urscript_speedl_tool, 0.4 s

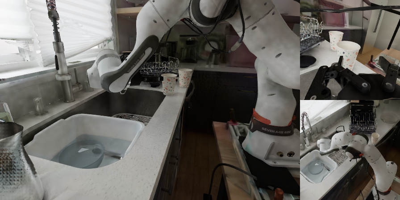R 43 192 799, 87 10 48, 49 -11 -87, 84. Camera 305, 0 37 93, 100 0 0

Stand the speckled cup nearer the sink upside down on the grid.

speedl(in_tool([-0.065, -0.031, 0.029, -0.08, 0.22, 0.03]), a=5)
rq_move(1)
